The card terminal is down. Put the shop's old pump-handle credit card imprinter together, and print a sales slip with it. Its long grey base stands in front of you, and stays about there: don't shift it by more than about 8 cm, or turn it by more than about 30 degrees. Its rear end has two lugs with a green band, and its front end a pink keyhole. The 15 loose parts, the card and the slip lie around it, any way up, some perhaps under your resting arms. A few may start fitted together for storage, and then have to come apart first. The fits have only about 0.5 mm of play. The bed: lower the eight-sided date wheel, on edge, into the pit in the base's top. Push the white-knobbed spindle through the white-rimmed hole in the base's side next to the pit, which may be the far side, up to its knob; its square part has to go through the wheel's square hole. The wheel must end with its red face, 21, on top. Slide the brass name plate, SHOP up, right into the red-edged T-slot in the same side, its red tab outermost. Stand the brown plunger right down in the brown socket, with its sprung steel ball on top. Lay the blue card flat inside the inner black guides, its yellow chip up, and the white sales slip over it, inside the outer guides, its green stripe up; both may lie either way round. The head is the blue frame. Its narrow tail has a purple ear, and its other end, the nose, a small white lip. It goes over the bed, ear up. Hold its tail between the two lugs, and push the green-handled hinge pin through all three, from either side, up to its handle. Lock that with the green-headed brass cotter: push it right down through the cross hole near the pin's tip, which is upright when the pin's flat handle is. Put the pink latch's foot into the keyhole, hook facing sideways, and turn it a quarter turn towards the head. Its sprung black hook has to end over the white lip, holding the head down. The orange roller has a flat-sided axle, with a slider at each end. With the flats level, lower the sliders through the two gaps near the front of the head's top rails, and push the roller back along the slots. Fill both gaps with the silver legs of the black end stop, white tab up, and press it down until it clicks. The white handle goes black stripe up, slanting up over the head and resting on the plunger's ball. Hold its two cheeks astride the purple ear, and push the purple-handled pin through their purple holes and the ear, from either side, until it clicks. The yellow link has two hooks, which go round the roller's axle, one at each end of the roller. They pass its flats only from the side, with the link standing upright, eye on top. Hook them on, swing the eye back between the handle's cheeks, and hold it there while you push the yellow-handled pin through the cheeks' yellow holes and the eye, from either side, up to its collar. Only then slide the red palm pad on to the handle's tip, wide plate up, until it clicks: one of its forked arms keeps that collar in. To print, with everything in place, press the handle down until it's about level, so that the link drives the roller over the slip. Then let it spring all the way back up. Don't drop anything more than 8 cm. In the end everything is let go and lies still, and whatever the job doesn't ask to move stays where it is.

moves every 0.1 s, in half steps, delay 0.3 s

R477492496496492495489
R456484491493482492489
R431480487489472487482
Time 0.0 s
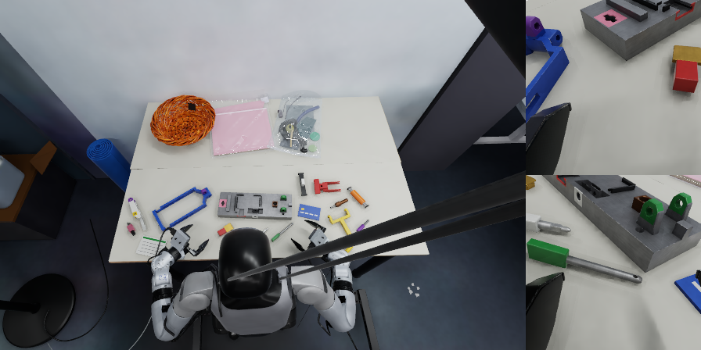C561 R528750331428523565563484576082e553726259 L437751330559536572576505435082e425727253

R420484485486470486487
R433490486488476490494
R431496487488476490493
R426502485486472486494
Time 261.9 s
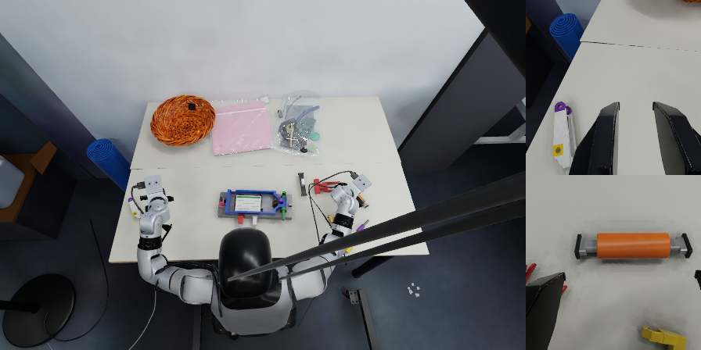C561 R584747365552578536557500418081e552719307 L401723363467553578594515530020e413712290

L526500488498512488500
L518502491497508492500
L517504489498508494500e489488483
L517502489498508494500e489486481
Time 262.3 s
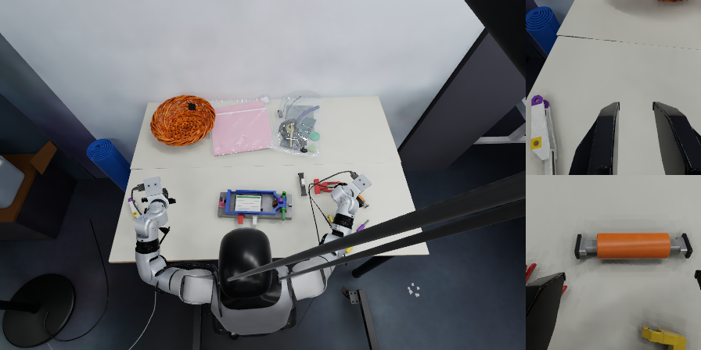C561 R584747365552578536557500418081e552719307 L405722361476556580597506524020e412712289

L521500492499508492500
L523502494498508490500
L512504493498506494500
L507504495
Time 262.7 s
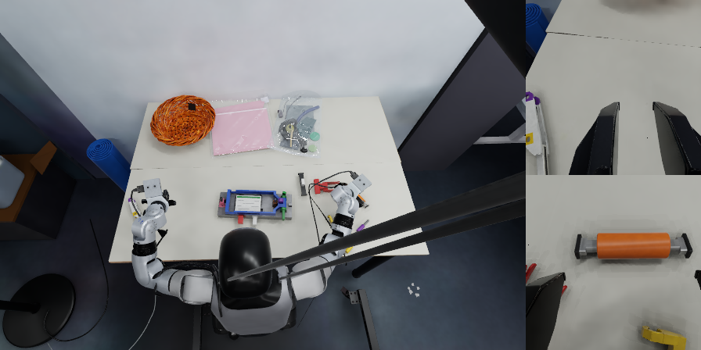C561 R584747365552578536557500418081e552719307 L407721359482557580598502520020e411711287

L503506497
L501504497
L501504497
L499506498
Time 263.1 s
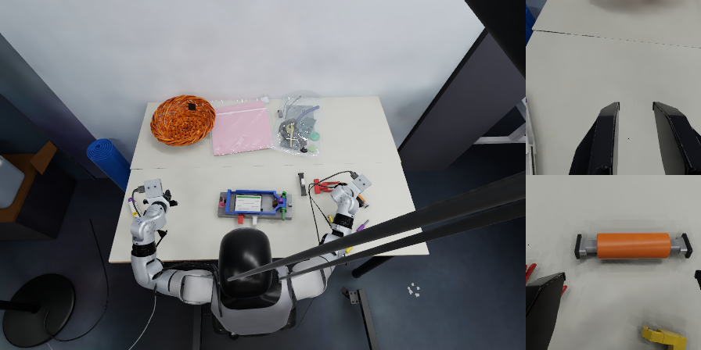C561 R584747365552578536557500418081e552719307 L409721359486557581598499518020e411711287

L501504497
L501504497
hold
hold
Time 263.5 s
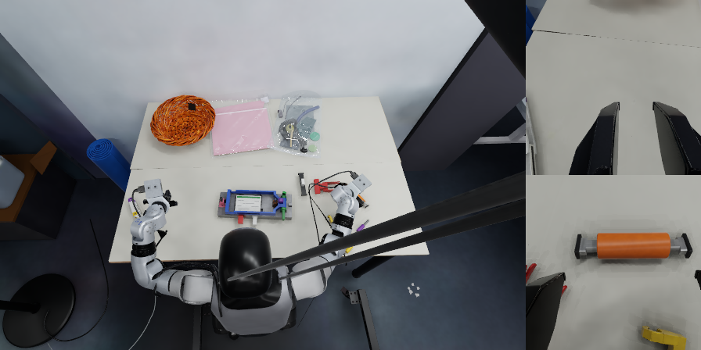C561 R584747365552578536557500418081e552719307 L409721359486557581598499518020e411711286

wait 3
R510518503
R517532505499502498500
R520536503
R522532502
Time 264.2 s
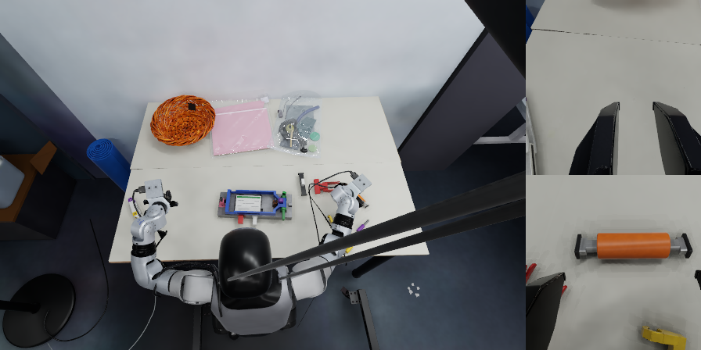C561 R584747365551578536557501418081e552718307 L409721358486558580598499518020e411711286

R518524504
R517520505
R511514502
R513512501
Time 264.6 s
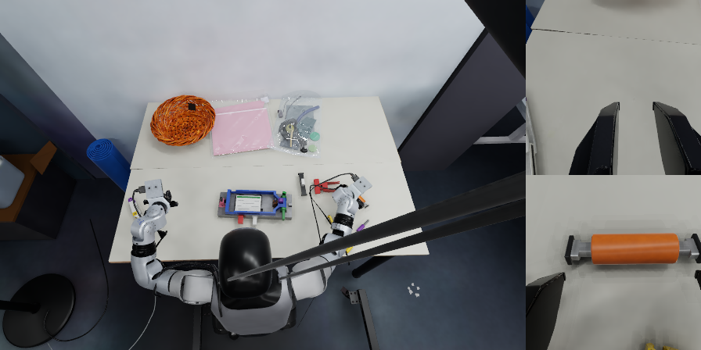C561 R587754366551578535557500418081e552718308 L409721358486558580598499518020e411711286

R511512502
R512512504
R512512504
R511510502
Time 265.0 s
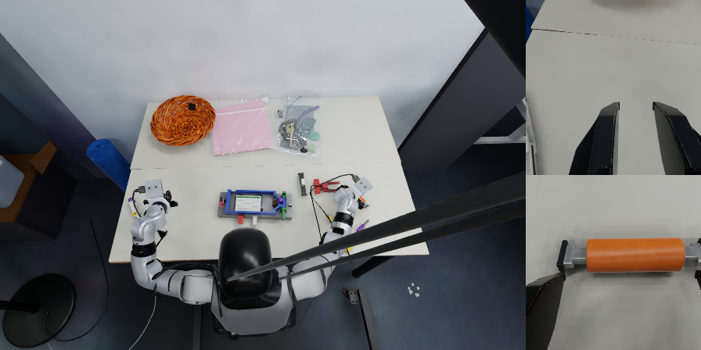C561 R588756367551578535557500418081e552717309 L409721358486558580598499518020e411711286

R510506498
R506502500
R504498500499500496469
R504498500499500496469
